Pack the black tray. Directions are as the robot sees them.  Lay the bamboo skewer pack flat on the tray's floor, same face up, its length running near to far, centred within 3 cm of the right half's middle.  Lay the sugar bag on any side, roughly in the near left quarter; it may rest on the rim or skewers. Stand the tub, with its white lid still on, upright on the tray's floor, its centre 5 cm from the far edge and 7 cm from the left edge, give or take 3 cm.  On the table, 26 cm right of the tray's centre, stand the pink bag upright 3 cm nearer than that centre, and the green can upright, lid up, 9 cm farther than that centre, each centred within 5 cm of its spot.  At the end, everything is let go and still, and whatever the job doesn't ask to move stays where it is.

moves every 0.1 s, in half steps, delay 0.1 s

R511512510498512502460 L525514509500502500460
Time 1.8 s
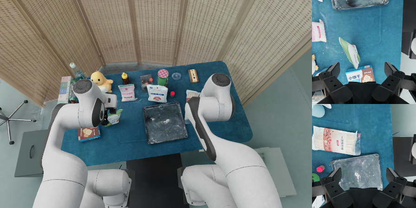C567 R558717331501600501501501400085e560633212 L431715327500600504505504400085e436634206

R519526521495522505460 L550526521500502498460
R517522520497514504460 L544524518500500498460
R515518520497514504460 L538522519498502500460
R516518518497522504460 L542522520500502498466
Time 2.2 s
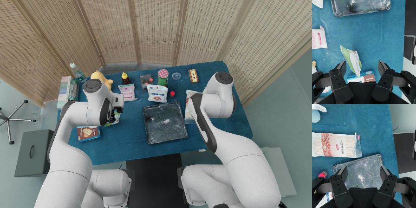C567 R561721334498600499489499401058e559630218 L438719330500600504504504400057e435632210

R523530525495526505460 L563532527498502498476
R524534529495524505460 L563536527498502498485
R521526527495524505465 L557530526500502498494
R523524525495524505474 L559528526500502498500
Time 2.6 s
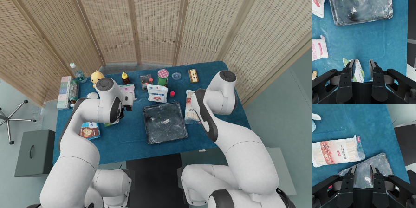C567 R565727338494600496471495404021e558628226 L450726334502600503502503400028e435629218

R523528527495524505484 L559532524
R523530527495526505493 L561532528498502498500
R523528525497526504500 L559530528
R523526525497524504500 L559530526500502498500
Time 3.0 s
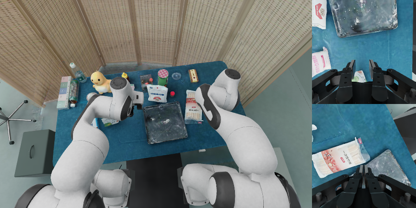C567 R570733343490599494454490412001e559626236 L462732339503600503500502400027e437626229

R521528527495524505500 L559530526500504498500
R523530527495524505499 L561532526
R524528529495524505499 L559532526498502498500
R523528525495524505499 L559530526
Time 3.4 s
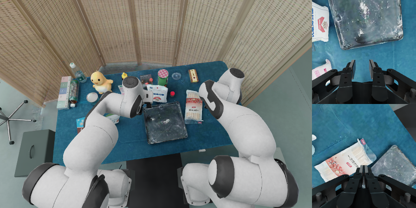C567 R575739348485599494439486422001e561625246 L475739344504600502498502400027e439625241

R521528527495524505499 L557530526500502498500
R523530527497526506499 L559530528
R523528525497526506499 L559532526498502500500
R523528525495524505499 L559532526498504500500
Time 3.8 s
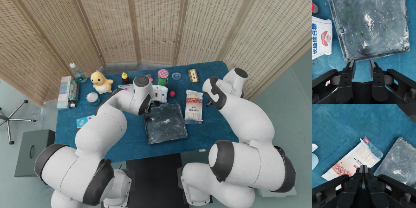C567 R580745353480598494426481436001e563626256 L487746349505600502496502400027e442626253

R523528527495524505499 L559532528
R521530527495524505499 L557532528500502498500
R521530523495524505499 L559530526
R519528523495524505499 L559530526498502498500
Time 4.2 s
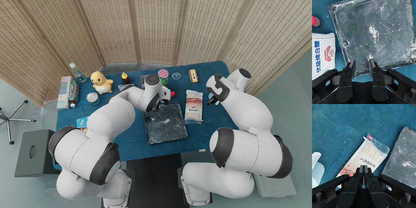C567 R584751357475597495416476451001e565627265 L499752354506600501494501400027e445629266

R519530525497524504499 L559532526
R517532522497526504499 L559532528500502500500
R516534518495526505499 L559532528500502500500
R516534518495524505499 L559530526500502498500
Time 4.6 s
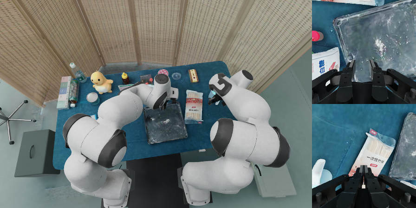C567 R588757362471596497409472469001e567630273 L512759359507600500492501400027e449635277

R518534519497524506499 L557532528500502498500
R514538516497524506499 L557532528500502500500
R512540514495524505499 L559532528498502500500
R512542516496524503499 L559532528498502500500
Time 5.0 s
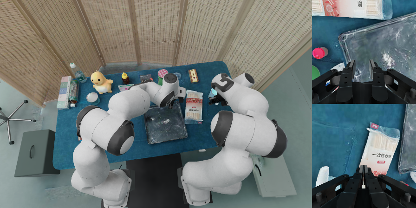C567 R591765364467594500406467487001e569633280 L524766364509600500490501401027e454642287

R508542515496524503499 L557532528500504500500
R507540509497524506499 L553530525
R505534507497520506499 L548526520498502500500
R505524507499514504499 L534518519
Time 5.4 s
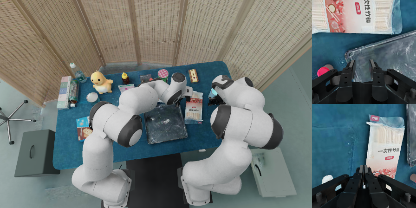C567 R592773366464593503407464505001e571636287 L536772369509600499487500401027e460650295

R501514506500508502499 L526516518
R499508504 L522512513
R502506502498504500499 L523512509
R502506502 L517510508500502500500
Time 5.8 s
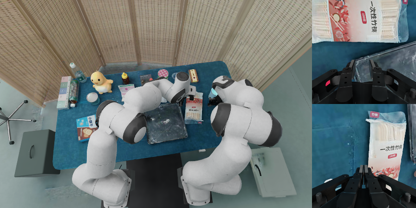C567 R593776367463593504408463510001e572638289 L542775371510600498487500401027e463655299

R502506502 L513510510
R502506502 L511508508
R501506504500502500499 L513508506
R501506504 L513506506
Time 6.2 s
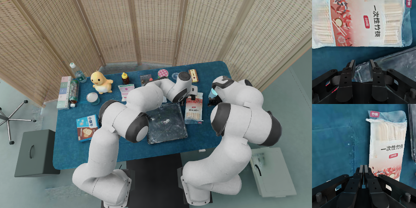C567 R593777367463593504408463512001e572638289 L545777373510599498486500401027e465658300

R500506502500504500499 L511508508
L505506505
L502504502
hold
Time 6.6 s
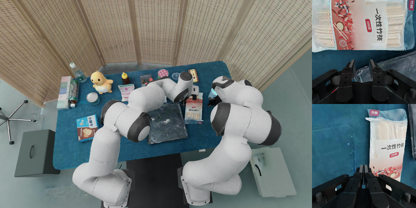C567 R593777367463593505408463513001e572639290 L547778373510599498486500401027e466660301

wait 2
R492526501 L506522501
R484552502 L514542500
R480566501 L514550500
R482556502 L506538503
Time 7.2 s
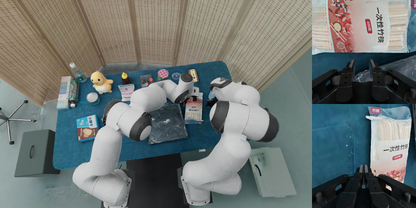C567 R590784367463593505408463514001e572641293 L548784373510600498486499401027e468663302

R481526506 L499526504
R479508507 L502528502
R481500506 L514522500
R483500504 L518510500
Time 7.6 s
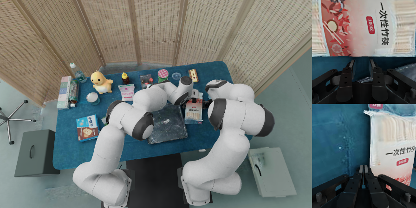C567 R586790368463593505408463513001e572644297 L549790373510600498486499401027e470667304

R492500499 L514496502
R492498499 L510498499
R492494499 L510494499
R492490499 L510490499
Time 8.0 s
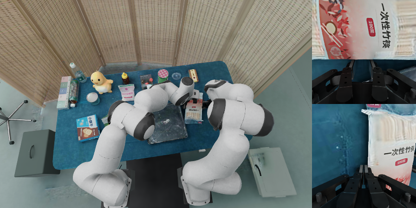C567 R586790368464593505408463514001e572643297 L550791373509600498486499401027e471668304

R490476499 L510476499
R490464497 L508464499
R490450497 L508448497
R490444497 L509442495
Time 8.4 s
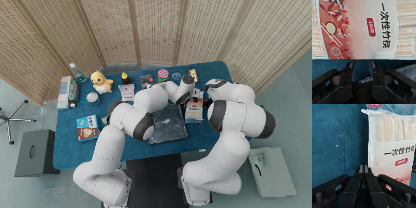C567 R586785368464593506408463514001e571641294 L550786374508600499486500401027e470666303

R491464495 L509464495
R491488495 L509490495
R491504495 L508508497
R492502499 L510502499
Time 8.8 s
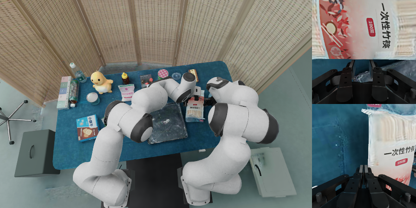C567 R586780368464593506408463514001e570638290 L550780373508600498486499401027e469662301

R490496501 L508492501
R490496501 L508492499
R490498499 L506494499
R488498498 L506496499
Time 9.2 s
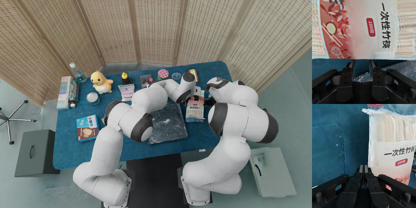C567 R586780368464593506408463514001e570638290 L550780373509600498486500401027e469662301

R488498498 L506496497
R490498499 L508496497
R490498499 L508496497
R490498499 L508496499
R490496499 L508496499
R470496482500494502499 L487494476501496496500
R452494465500490502499 L468492453501492496500
R450494463500490502499 L466492453501492496500
R454494468500492502499 L472490456500492498500
R454496466500492502499 L472492454500490498500
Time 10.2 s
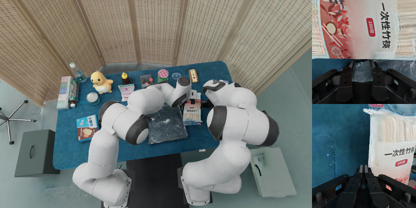C567 R579779362463593503407463508001e568636286 L543780366509600499491499400027e465655297

R445496456500490502499 L461492444502490498500
R441492458500490500499 L457490446503490496500
R443494462500488500499 L458492450500488498500
R442496464500488502499 L460494452500488498500
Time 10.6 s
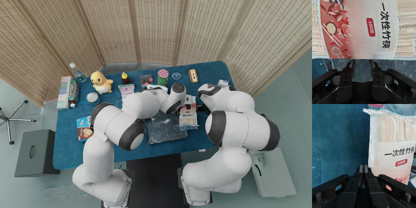C567 R570779355463593500407463502001e565633282 L533779355509600499498499400027e461647291

R438498467500490502499 L455494456502490498500
R433496473500490502499 L451492461503490496500
R432498477500490500499 L450494465501490496500
R432498479500490500499 L450496469500490498500
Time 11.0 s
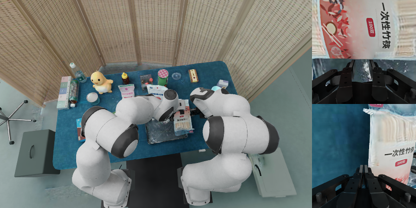C567 R558778349463593497407463494001e562631278 L522779347509600500506499400027e456640284

R430500479500490502499 L450498469502490498500
R436500483500490502499 L453496474502490498500
R451508489500494502499 L468506484503494496500
R467516492500496500499 L483518490502496498500
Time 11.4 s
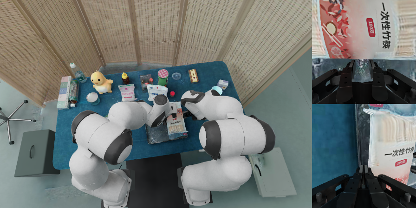C567 R546779345463593495408463487001e559631276 L510780341509600501514500401027e453636279

R481522493 L497530494
R486522496 L502532498
R492510501 L509516505
R494508501 L509512505
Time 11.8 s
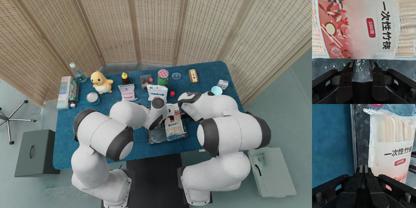C567 R543783344464593495408463486001e558632279 L508786339510600501515500401027e453638282

R492508501 L507512505
R492512499 L508518503
R492508501 L507510505
R498500502 L505498505
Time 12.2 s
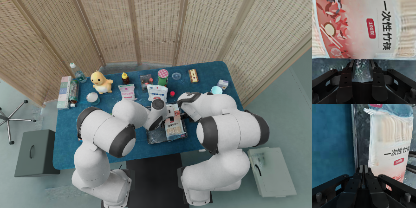C567 R543785344464593495408463486001e558633281 L508790339510600501515500401027e455640284

R504498503 L502494502
R508496503 L496494501
R512492504 L490496499
R514492504 L488498496
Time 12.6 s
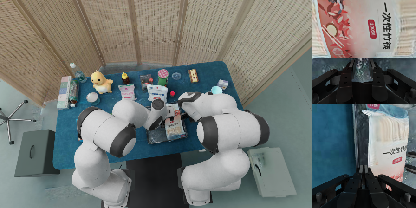C567 R544785344463593494408463486001e558633281 L508789340510599502515500401027e455640285

R508494501 L490500497
R504498501 L496500497
hold
hold
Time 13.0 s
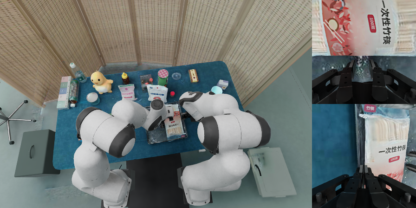C567 R545784344463593494408462486001e558632281 L507789339510599502515501401027e454640284

hold
hold
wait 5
R508466503 L490466501
R515434506 L480434499
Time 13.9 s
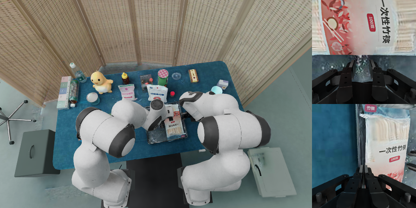C567 R545783345463593494408463486001e558632279 L506789339510599502515500401027e453638283

R505414521502488498540 L453412506498498500540
R490426531504476497540 L436420510498498502540
R471446549505468493540 L423434520498496502540
R466450556507464493540 L420438524500494502540
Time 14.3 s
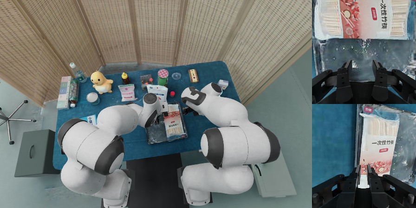C567 R545768350466594493410465473017e559628269 L496772341510600502517500401045e446631270

R464448558507464493540 L420440524500496502536
R466450558505464493540 L420440524498496502527
R466452558505464493540 L420442526498494502518
R466452560507464493537 L420442528498494502509
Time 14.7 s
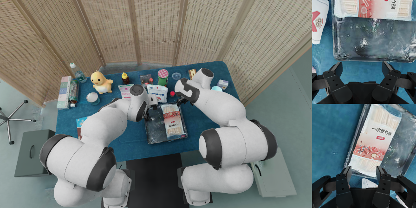C567 R538756362474596490419473448052e557628270 L479759347508600502521500402080e441627258

R471456551507468495528 L426458522
R474464541504472497519 L435470520500498502500
R477470537503476496510 L441478520500496502500
R476470541504476497500 L439480522
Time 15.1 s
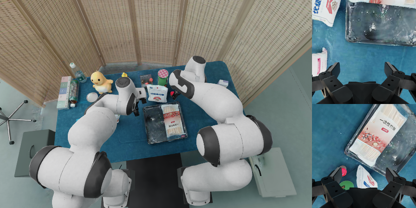C567 R532747372480597490432479429084e556629273 L463751352507600502524500403085e438626253

R474466541505474495500 L434484524498496502500
R475468539505476495500 L435490522
R474472541504476497500 L434496524499498504500
R474476543504474497500 L434498526500496502500
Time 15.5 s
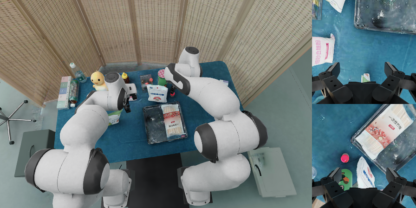C567 R527739381486599491446485417085e554631277 L450748356506600501527500404085e436626253

R476478543503474496500 L432500523
R472480545505476495500 L432500523498496502500
R470484546504476497500 L434500524
R472486545504474497500 L436500526499498504500
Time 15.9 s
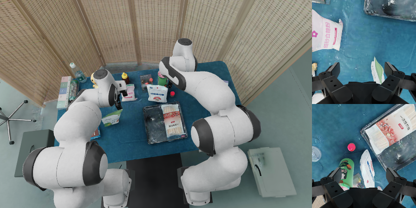C567 R522734390491599493462490408085e553634283 L435748360505600501529500404085e434626256

R472490547503474496500 L432502523500496502500
R471492549505476495500 L430502523
R467496548505476495500 L432504525498496502500
R467498548504474497500 L434508526
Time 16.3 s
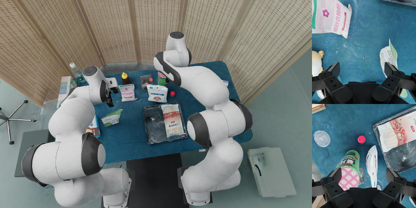C567 R517732400495600496479495402085e550638290 L421748365504600501532500405085e432627261

R469498550504474497500 L434510524497498504500
R469500552504476497500 L434512524500496502500
R475502537503482496500 L432514523
R483502524500488498500 L434520524500496502500
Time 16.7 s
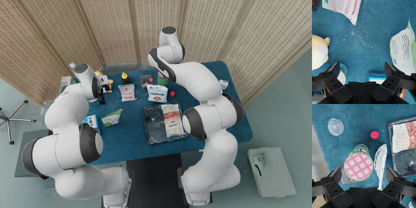C567 R511732409499600499497499400085e548644298 L407750369503600501534500406085e428629268

R489500519500490498500 L436522524
R490500513 L438524526500496502500
R491504505 L436526526
R496504497 L436528524500496502500
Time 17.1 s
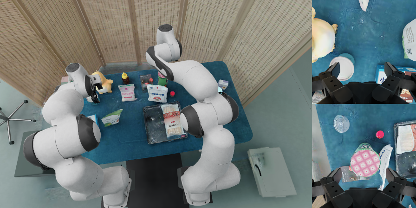C567 R509732413501600500502500400085e546646301 L394754374502600501537500407085e424633275

L438528524
L447524521498498502500
L453520518
L464516515500498502500
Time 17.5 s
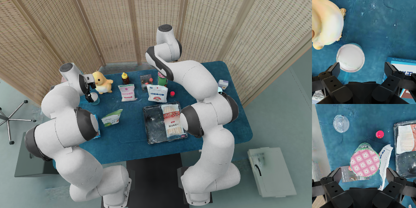C567 R509732413501600500502500400085e546647301 L382760378501600500539500408085e420637283

L479508509
L481508508
L481508508
L477510509498498502500
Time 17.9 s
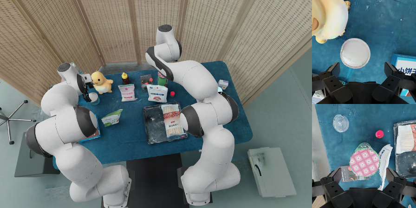C567 R509732413501600499503499400085e546647301 L377762379501600500540500408085e418639285

L483508508
L487506506
L485506506
L483508504
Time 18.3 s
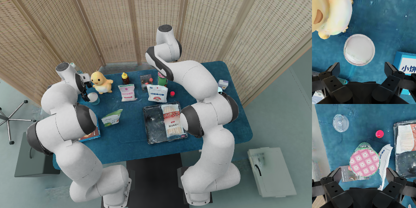C567 R509732413500600499503499400085e546647301 L374763381500600500541500409085e417641288

L485506506
L492502503
hold
hold
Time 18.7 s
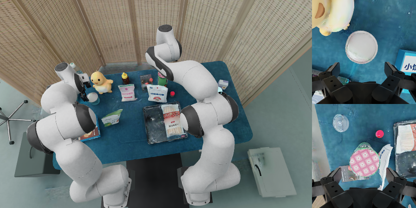C567 R509732413500600499503499400085e546647301 L372764381500600500541500409085e416642289

hold
R500524498
R503546496
R502540498
R502532502
